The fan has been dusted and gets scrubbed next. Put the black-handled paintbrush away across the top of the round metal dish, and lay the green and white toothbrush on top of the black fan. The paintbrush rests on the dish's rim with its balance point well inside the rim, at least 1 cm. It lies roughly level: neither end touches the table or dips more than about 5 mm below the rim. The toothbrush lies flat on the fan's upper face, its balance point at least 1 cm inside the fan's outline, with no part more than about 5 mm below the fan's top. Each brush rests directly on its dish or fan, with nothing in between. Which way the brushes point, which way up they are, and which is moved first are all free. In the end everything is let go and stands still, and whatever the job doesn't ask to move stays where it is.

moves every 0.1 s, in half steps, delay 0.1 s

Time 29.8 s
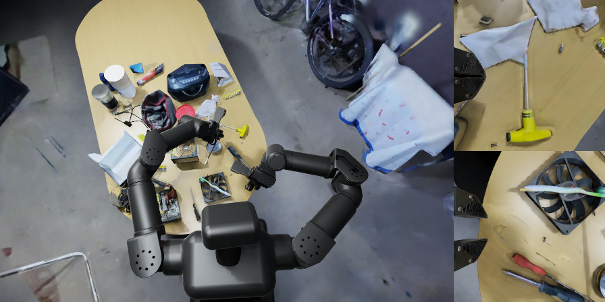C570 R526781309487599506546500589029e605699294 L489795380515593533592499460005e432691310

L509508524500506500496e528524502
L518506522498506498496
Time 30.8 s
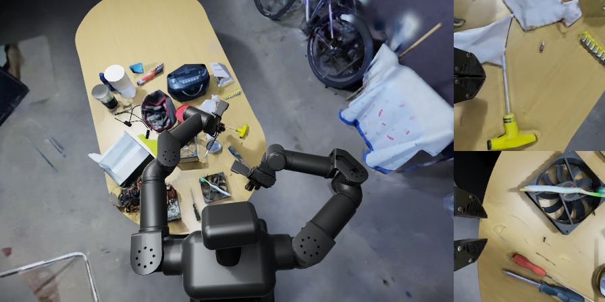C570 R526781309487599506546500589029e605699294 L492797390517593532589500454005e444697311

L504502499
L504502499
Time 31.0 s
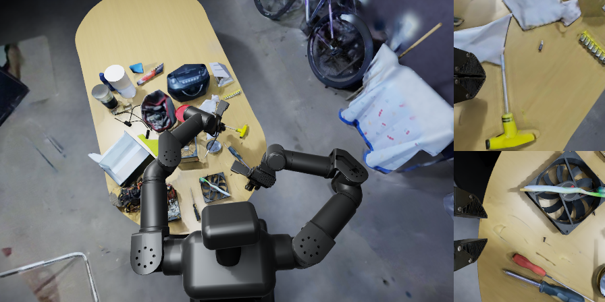C570 R526781309487599506546500589029e605699294 L492797390517593532589500454005e445697310

L505502497
L503502497
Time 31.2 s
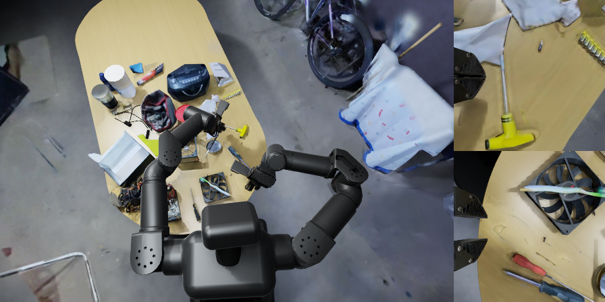C570 R526781309487599506546500589029e605699294 L492797390517593532589500454005e445697310

hold
hold
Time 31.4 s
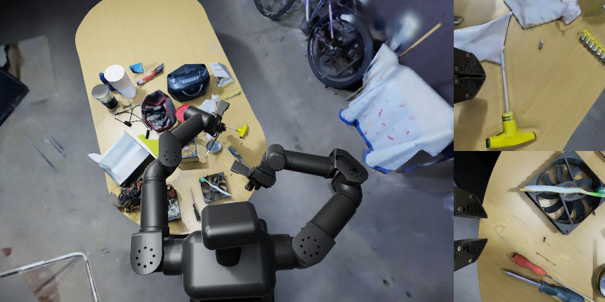C570 R526781309487599506546500589029e605699294 L492797390517593532589499454005e445697310

hold
L500516500500502500496
L500528498
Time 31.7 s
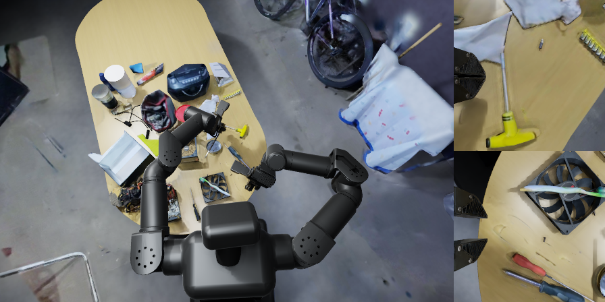C570 R526781309487599506546500589029e605699294 L492797390518593532589499454005e445698310

L501532496
L500518498
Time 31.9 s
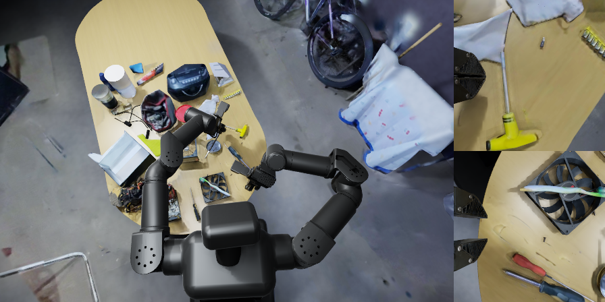C570 R526781309487599506546500589029e605699294 L492800390518593532588499453005e446699310

L498514500
L500514500
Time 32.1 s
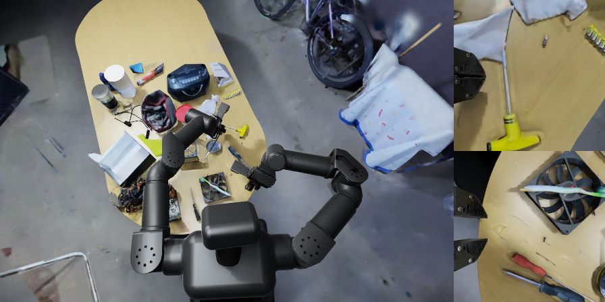C570 R526781309487599506546500589029e605699294 L492802390518593532588499453005e447700310

L500518498
L500516500
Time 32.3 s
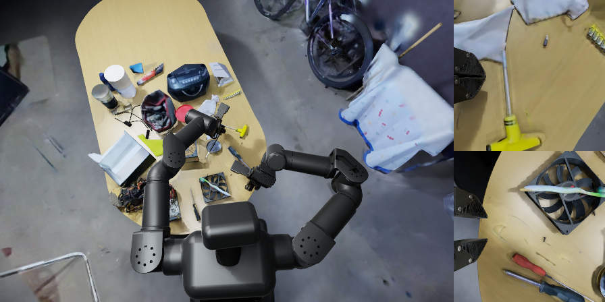C570 R526781309487599506546500589029e605699294 L492803390518593532588499453005e448701310

L498516500
L500516500e505522495
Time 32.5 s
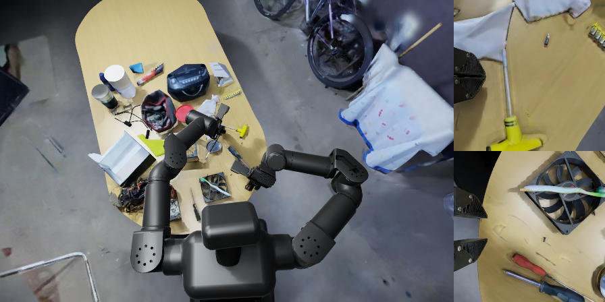C570 R526781309487599506546500589029e605699294 L492805390518593532588499453005e449703309

L500510498e503520495
L509504496
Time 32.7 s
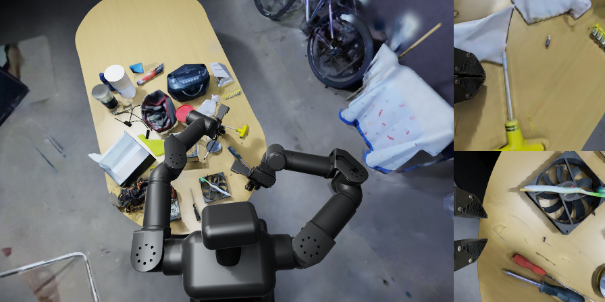C570 R526781309487599506546500589029e605699294 L492806390517593532588500452005e449704309

hold
hold
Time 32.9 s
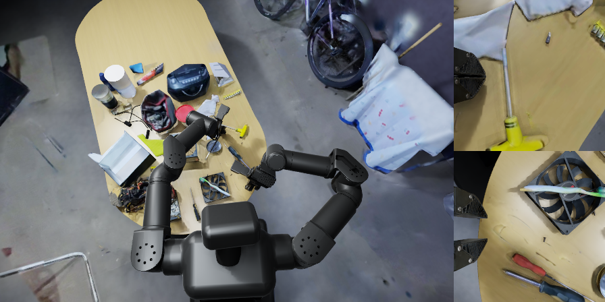C570 R526781309487599506546500589029e605699294 L492806390518593532588499453005e449705309

hold
hold
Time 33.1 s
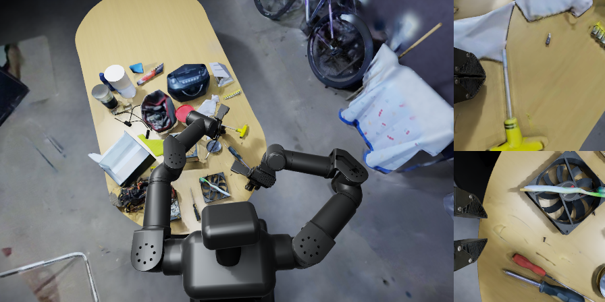C570 R526781309487599506546500589029e605699294 L492806390518593532588499453005e449705309

L500502498500502500522
L500502498500502500522
L500500500500500500517
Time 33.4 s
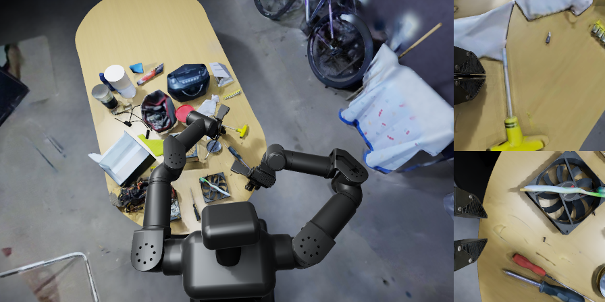C570 R526781309487599506546500589029e605699294 L493806390518593532588499452013e449705309

L498500502500500500507
hold
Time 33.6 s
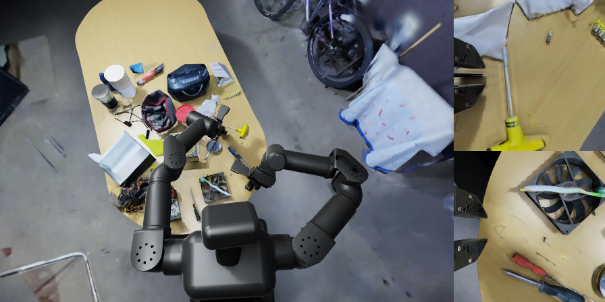C570 R526781309487599506546500589029e605699294 L493807390518593532588499453024e449705309

hold
hold
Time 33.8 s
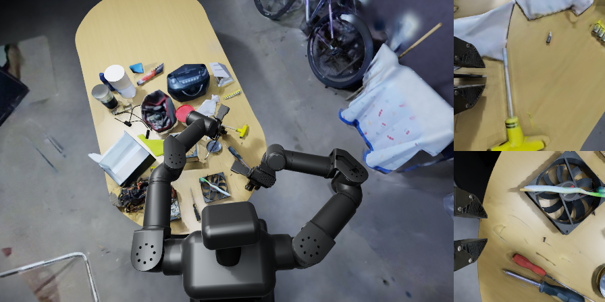C570 R526781309487599506546500589029e605699294 L492807390518593532588499452025e448705309

hold
L498460498
L497422493
L493398496
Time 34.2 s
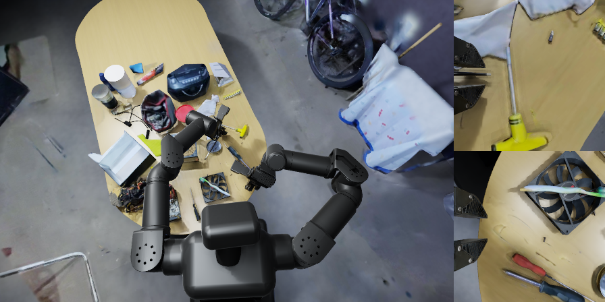C570 R526781309487599506546500589029e605699294 L492803388517594531588499452025e445702309

L494400489
L498440491
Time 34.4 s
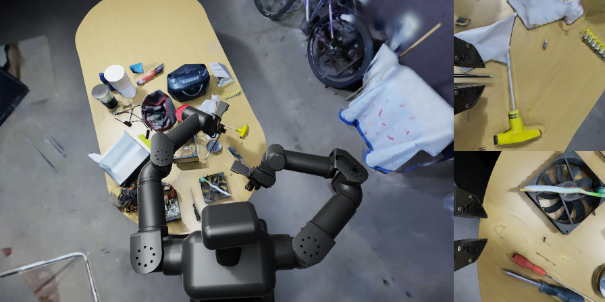C570 R526781309487599506546500589029e605699294 L491793387517594531588499453025e439697310

L502476500e486502499
Le496512499
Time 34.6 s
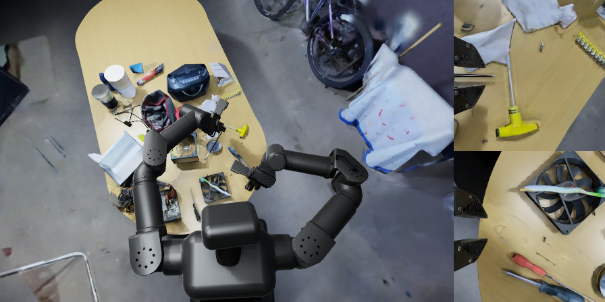C570 R526781309487599506546500589029e605699294 L491788387518593532588500452025e436695310

hold
hold
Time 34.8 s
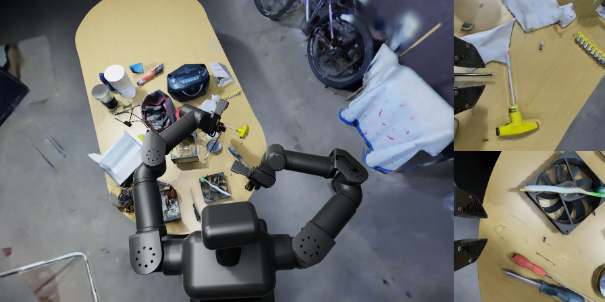C570 R526781309487599506546500589029e605699294 L491788386518593531588499452025e436696310

L495500503
L495500503
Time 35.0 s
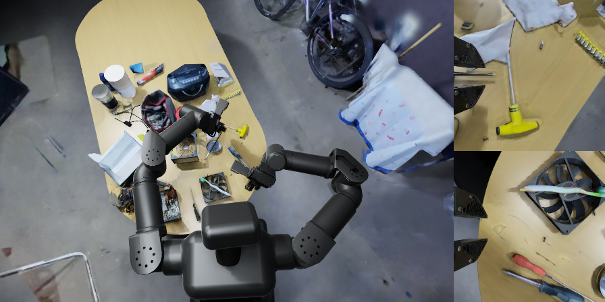C570 R526781309487599506546500589029e605699294 L491788386518593531588499452025e436696310

hold
hold
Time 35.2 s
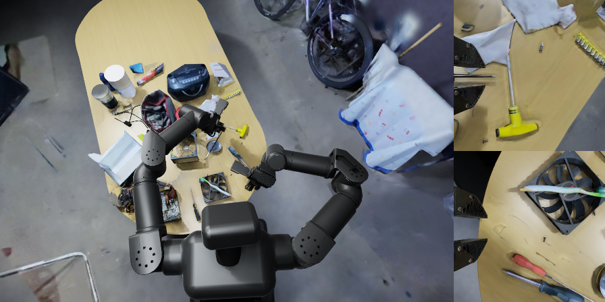C570 R526781309487599506546500589029e605699294 L491788387518593532588499452025e435696310

hold
hold
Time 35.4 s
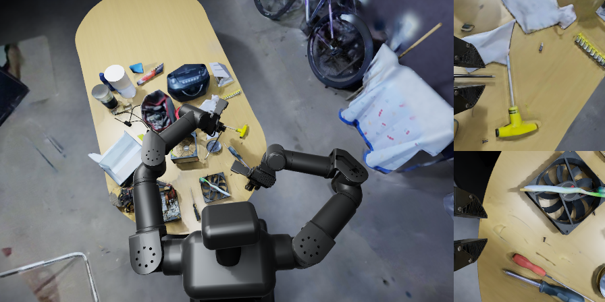C570 R526781309487599506546500589029e605699294 L491788387518593532588499452025e435696310

hold
hold
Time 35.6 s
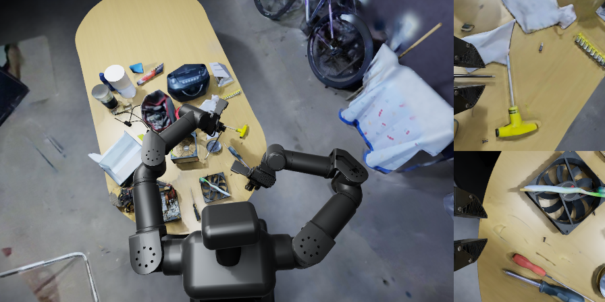C570 R526781309487599506546500589029e605699294 L491788387518593532588499452025e435696310

hold
hold
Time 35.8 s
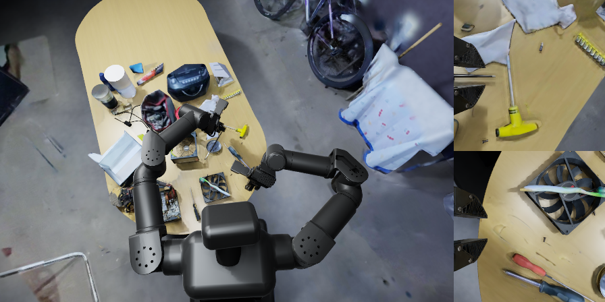C570 R526781309487599506546500589029e605699294 L491788387518593532588499452025e435696310

hold
hold
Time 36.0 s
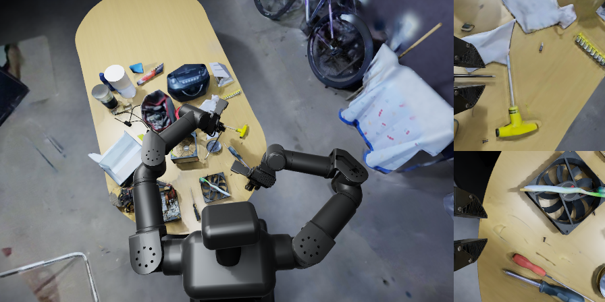C570 R526781309487599506546500589029e605699294 L491788387518593532588499452025e435696310

hold
hold
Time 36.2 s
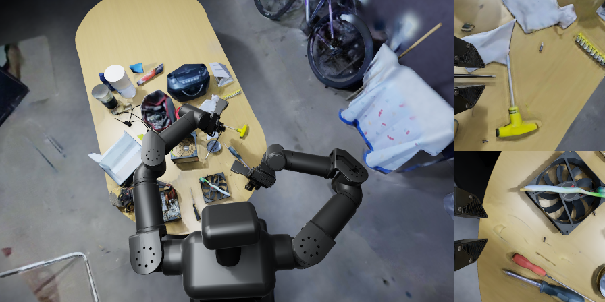C570 R526781309487599506546500589029e605699294 L491788387518593532588499452025e435696310

hold
hold
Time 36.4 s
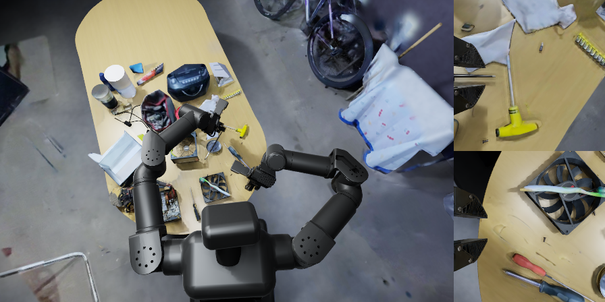C570 R526781309487599506546500589029e605699294 L491788387518593532588499452025e435696310

done
